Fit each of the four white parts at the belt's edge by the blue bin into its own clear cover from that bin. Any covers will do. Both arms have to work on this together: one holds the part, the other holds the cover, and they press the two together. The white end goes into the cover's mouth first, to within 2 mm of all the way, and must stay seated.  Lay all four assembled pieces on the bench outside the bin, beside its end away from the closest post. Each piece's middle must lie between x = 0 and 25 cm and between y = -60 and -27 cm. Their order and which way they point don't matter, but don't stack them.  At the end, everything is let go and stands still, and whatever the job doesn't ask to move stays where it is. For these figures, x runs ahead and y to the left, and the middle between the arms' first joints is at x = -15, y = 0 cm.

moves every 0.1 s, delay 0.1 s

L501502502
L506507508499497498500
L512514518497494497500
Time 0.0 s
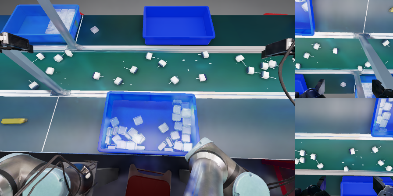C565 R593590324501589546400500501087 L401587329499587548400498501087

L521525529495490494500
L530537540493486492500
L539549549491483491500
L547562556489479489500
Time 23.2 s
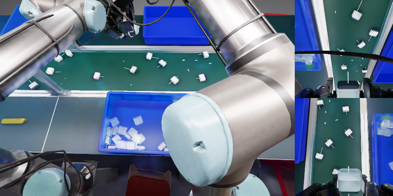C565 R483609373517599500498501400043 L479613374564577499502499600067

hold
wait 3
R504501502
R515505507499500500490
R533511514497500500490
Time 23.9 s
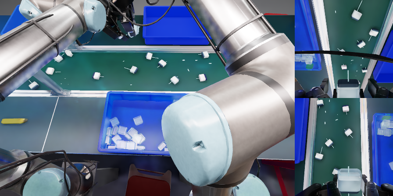C565 R483610373517599500498501400043 L479612373564577499502499600075

R556519522495500501490
R580527528493500502490
R605536532492500503490
R628545531490501505490
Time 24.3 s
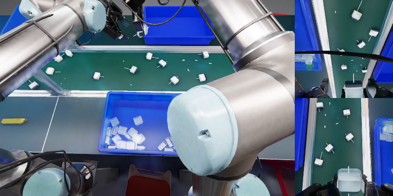C565 R495614378516599496498497400043 L479612374564577499502499600075

R605536523492501504490
R619542517492501506490
R634548508492501508490
R609539504494500506490
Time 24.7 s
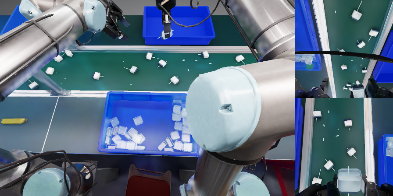C565 R523625385513599489498489401043 L479612374564577499502499600075

R628547494493500508490
R595534492495500507490
R615543481494501509490
R633552467494501512490
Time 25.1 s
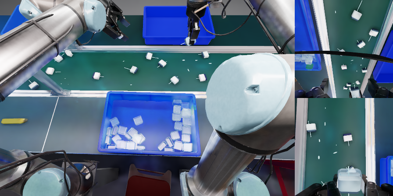C565 R551636384507598483499483401043 L479612374564577499502499600075

R610543470496501510490
R623550454496501512490
R589537462498501509490
R602545446498501512490
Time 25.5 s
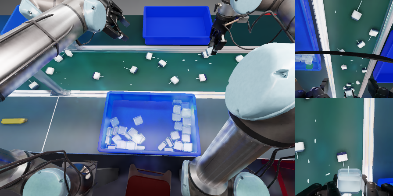C565 R580647377498598479500478402043 L479612374564577499502499600075

R609552428500502514490
R588542438500501512490
R592548422502502514490
R587551410504502515490
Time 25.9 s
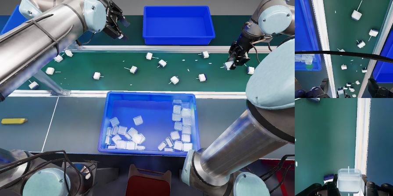C565 R604659363488597477501477403043 L479612374564577499502499600075

R567541426503502512490
R563544414505502513490
R555545407507503513490
R549548398509503514490
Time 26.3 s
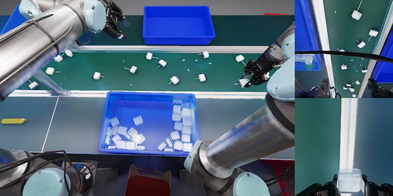C565 R622670343477595480502480402043 L479612374564577499502499600075

R540548395511503514490
R528545399512503513490
R517540408512503511490
R507534420512503509490
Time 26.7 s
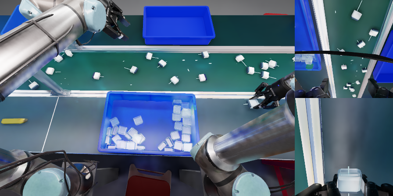C565 R632682318465593488501488401043 L479612374564577499502499600075

R501528434511503507490
R498522449509503505490
R497515465507502503490
R498509478505502502490
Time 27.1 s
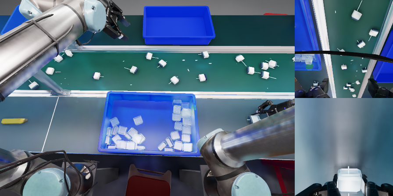C565 R633689301459591497499497400043 L479612374564577499502499600075

R499505488503501501490
R500502494
R500500497
R501500499
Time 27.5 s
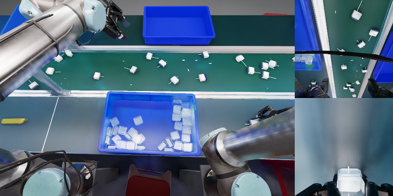C565 R633691297458591500498500400043 L479612374564577499502499600075

hold
hold
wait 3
R500499500500500500519 L500500500485482500500
R500499500500500500518 L500500500470465500500
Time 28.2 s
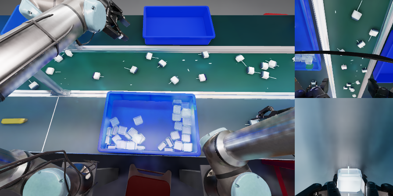C565 R633691297458591501498500400043 L479612374564577499501500600075

R500499500500500500518 L500500500456448500500
R500500500500500500518 L500500500447437500500
R500500500500500500516 L500500501443432500500
L499501501440429500500
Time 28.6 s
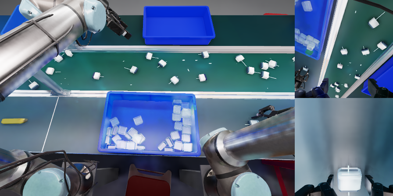C565 R633691297458591501498500400062 L479612373564577499466529589075

L499501501439427500500
L499501501437425500500
L499501501450440500500
L499501501463456500500
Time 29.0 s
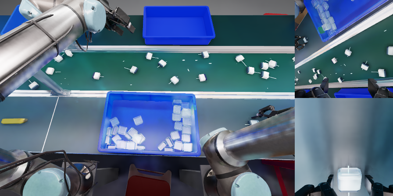C565 R633691297458591501498500400061 L479612373565576499430560539075

L499500501476471500500
L499500501487484500500
R500494500 L499500501493492500500
R500487500 L499500500497496500500
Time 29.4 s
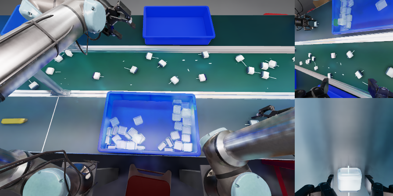C565 R633691297458591501498500400061 L479613373565576499424565501075

R500470500
R500455500
R500460500
R499469500
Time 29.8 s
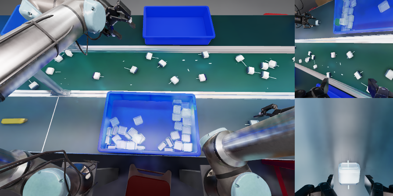C565 R633685297458591501498500400061 L479613373565576499424564497075

R499481500
R499490500
R499495500
R499498500
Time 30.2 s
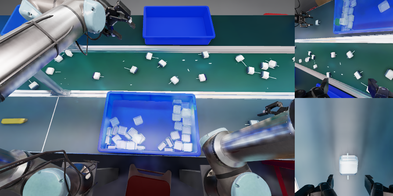C565 R633679297458591501498500400061 L479613373565576500424565497075

hold
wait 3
L503503498499500501500
L509511491497499504500
L517524480495499507500
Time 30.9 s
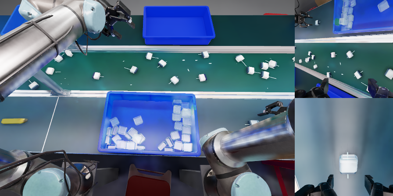C565 R633679297458591501498500400061 L479613373564577500423564498075

L527539466492497512500
L534554451489496517500
L539567436488494522500
L539578423489492527500
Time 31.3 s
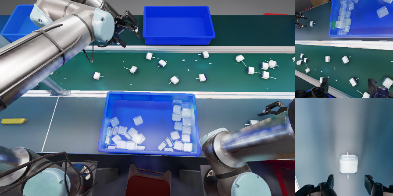C565 R633679297458591501498500400061 L484621366557582496418557493075

L536586412491491531500
L526567430494492525500
L519569426497491527500
L511570423501491528500
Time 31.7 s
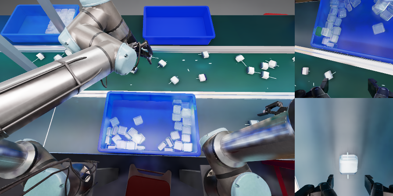C565 R633679297458591501498500400061 L493640347538592492408536483075

L505575416505489530500
L497576414510488532500
L488573417515488530500
L481566425520489528500
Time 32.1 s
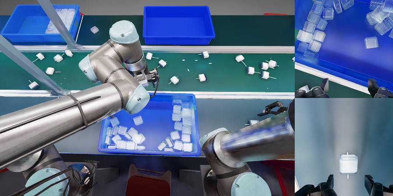C565 R633679297458591501498500400061 L495657328514599496404513475075

L476558436524490523500
L474548447526492519500
L475539458527493514500
L477531468526495510500
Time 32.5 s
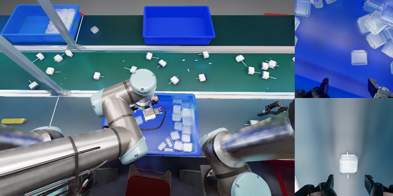C565 R633679297458591501498500400061 L490671313494599512405498469075

L480523477524496506500
L484516484520498503500
L489511490515499502500
L493506494510499501500
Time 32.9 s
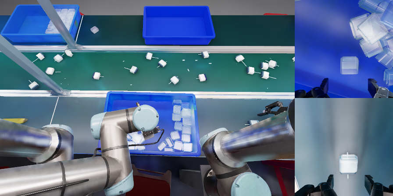C565 R633679297458591501498500400061 L484678305485593534407498464075

L497504497505500500500
L499502498
hold
hold
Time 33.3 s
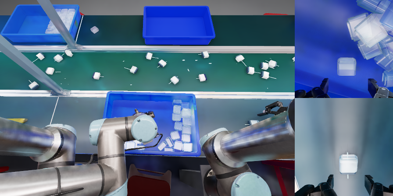C565 R633679297458591501498500400061 L483679304485591539407500464075

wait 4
R500500503
R498501511499497499500
R494501523499494497500
R488503539498491495500
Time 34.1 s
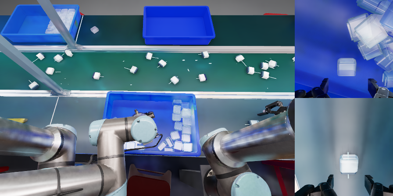C565 R633679298458591501499500400061 L483680304485591539407500464075

R480504555497487493500
R470506571497484492500
R457507584498481490500
R442508596499478489500
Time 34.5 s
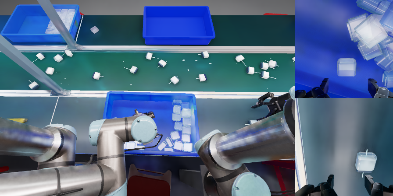C565 R629679310463593495509498400061 L483680303485591539407500464075

R425509603500476488500
R437507581501481490500
R422508582502481490500
R408509582503480490500
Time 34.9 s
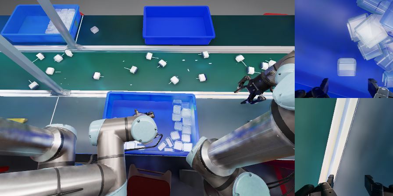C565 R614681333473596489526496404061 L483680304485591539407500464075

R423507564503485492500
R406508566504483492500
R392509563505482493500
R411507549504486494500
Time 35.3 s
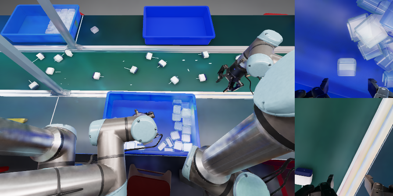C565 R595683350482598488539496408061 L483680304485591539407500464075

R398508547505485494500
R391508541505485495500
R384509536506484495500
R385509529506485496500
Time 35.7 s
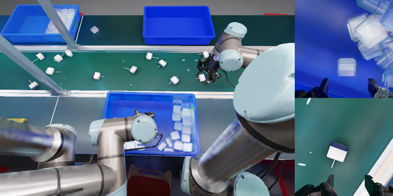C565 R570684362489599490551497414061 L483680304485591539407500464075

R398508521505487497500
R422506514504490498500
R448504508503494499500
R470503504502496499500
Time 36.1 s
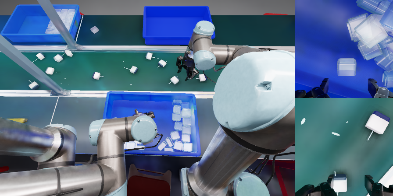C565 R546686368492599494560499420061 L483680304485591539407500464075

R484502502
R492502500
R496502500
R498502500
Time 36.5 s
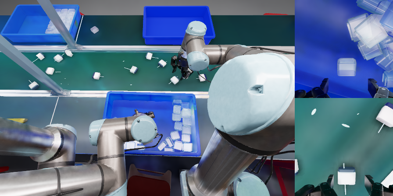C565 R540686369493600495562500422061 L483680304485591539407500464075

hold
hold
hold
hold
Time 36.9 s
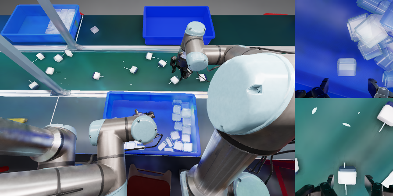C565 R540687369493600495562500422061 L483680304485591539407500464075

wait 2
R502505501 L500505500500500500486
R504511503 L500511499500500500486
R505516505 L501516499500500500486
R506520505 L501520498
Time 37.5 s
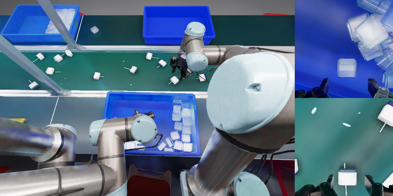C565 R540688370493600495562500422061 L483681304485591539407500464070

R506522506 L502522498
R506523506 L502523498
R506523506 L502523498
R505519505500501500500 L501518498
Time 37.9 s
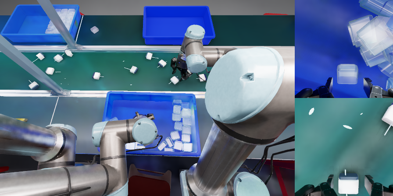C565 R541693371493600495562500422061 L484686303485591539407500464061

R504516503 L501515499
R502513502 L501512499
R501509501 L500509499
R501506500 L500506499
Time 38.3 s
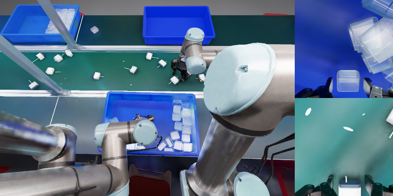C565 R542697372493600495562500421061 L484690303485591539407500464061

R501504499 L500503499
R501502499
R501501499499500500460 L500501500500499500460
R500500499499500500460 L500501500500499500460
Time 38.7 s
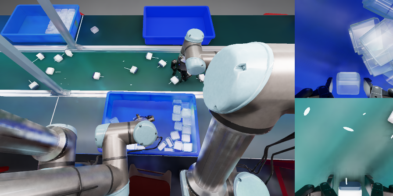C565 R543698372493600495562500421061 L484691303485591539407500464061

R500500499499500500460 L500500500500499500460
hold
R500499500500500500460 L501499500500500500460
R500500499500500500460 L501499500500500500460
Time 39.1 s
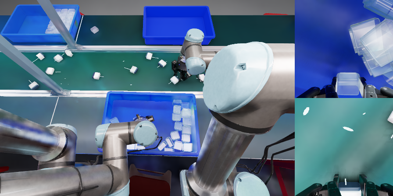C565 R543698372493600494562500421042 L484691303484591539407500463043

R500500499500500500460 L501499500500500500460
R500500499500500500460 L501500500500500500460
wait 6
R500497499 L500496500
R500493500 L500493500
R500483499 L499474500
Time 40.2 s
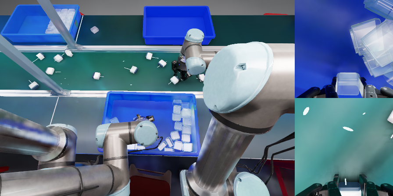C565 R543698372493600494562500421042 L484691303484591539407500463043

R500474500 L500457500
R500475501 L500460500497522509490
R500481502 L500469500493543518490
R500487502 L499481500489563527490
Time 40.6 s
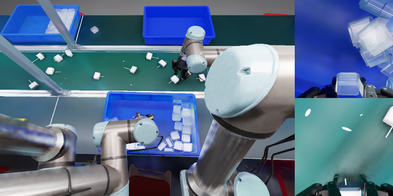C565 R543694372493600494562499421042 L484683303484591539405498468043

R500492502 L499489501487576533490
R493483501499503504490 L504481518485568527490
R486472500496506509490 L509470536484557520490
R480461499494509513490 L513459552483546514490
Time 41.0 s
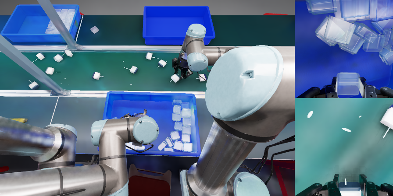C565 R542691372492599493561500421042 L484679304485591539406475521043

R476454499492510516490 L516451563482537509490
R474450498491511517490 L516447569481532507490
R480461499493509514490 L512459555486522504490
R479460499493509514490 L512458556486521504490
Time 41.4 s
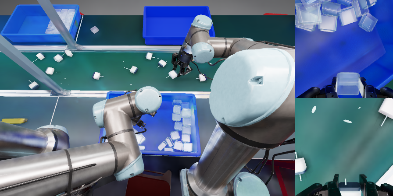C565 R537681371480597488555501416042 L488669317487595529422472556043

R479459498493510514490 L512457558485521504490
R477455498492511516490 L514452563484523504490
R475451498492511517490 L515448568482525504490
R474449498491512518490 L516446571481525504490
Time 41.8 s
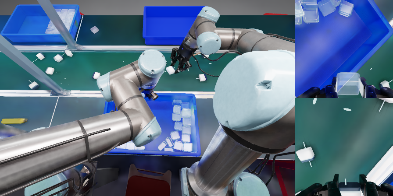C565 R532672371467593484547502412042 L492658331488597519434478572043

R479460499493509514490 L511458555486520503490
R479459499493509514490 L511458555485520504490
R479458499493510514490 L511457557485520504490
R477454499492511516490 L513452562484522504490
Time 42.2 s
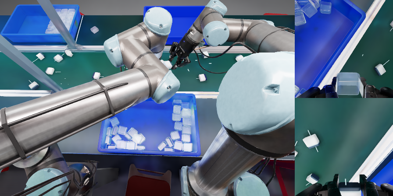C565 R527661370454587482539502408042 L496647346488599508450487585043

R475451499492511517490 L515448567482524505490
R474450497494509513490 L511452553486519503490
R474449496496506509490 L506457537490513502490
R477454496498504505490 L502465521494508501490
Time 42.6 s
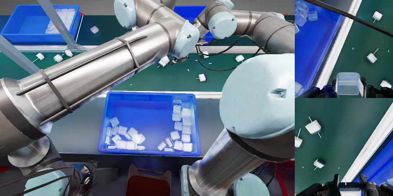C565 R521650370442579481531500405042 L500635360484599498466497594043

R479458495499502503490 L500472510497504501490
R482466496 L499478505
R485472496 L499483502
R489479497 L499488501
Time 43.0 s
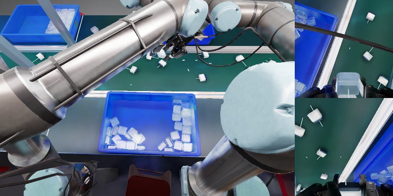C565 R516640369439577481529500404042 L500628364484599495471500596043

R492485498 L498491501
R494490499 L498494501
R496494499 L498497501
R497496500 L498498501
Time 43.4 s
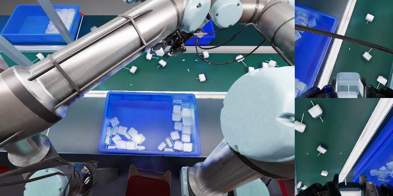C565 R514637368438577481529500404042 L500625364483598495471500596043

R498497500
R498498500
R499498500
hold
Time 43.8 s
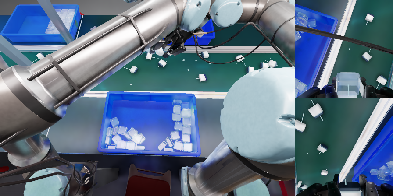C565 R514636368438577481529500404042 L500625364483598495471500596043

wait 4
R497501500
R495501500
R493501499
R493501500
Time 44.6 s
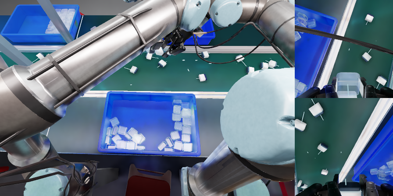C565 R513635368438577481529500404042 L500625364483598495471500596043

R493500499
R494499499
R494498498
R495497499
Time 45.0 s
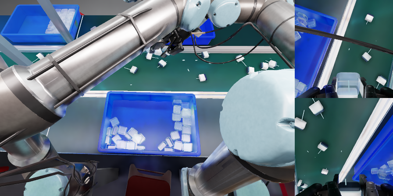C565 R511635368438577481529500404042 L500625364483598495471500596043

R496496499
R496495499
R496495499
R496496499
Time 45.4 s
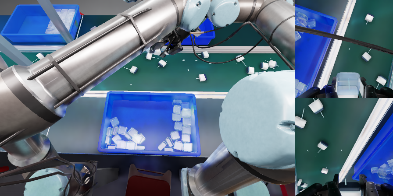C565 R510634367438577481529500404042 L500625364483598495471500596043

R496496499
R496497499
R496497499
R496498499
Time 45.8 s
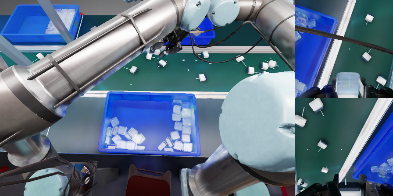C565 R509633367438577481529500404042 L500625364483598495471500596043

R497498499
R497498499
R498499499
R498499499
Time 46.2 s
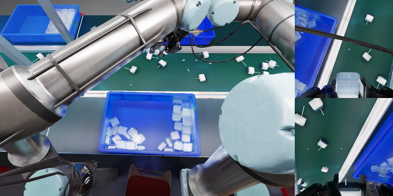C565 R509633367438577481529500404042 L500625364483598495471500596043

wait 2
R499498500
R498496500
R496494499
R494493498
R494493498
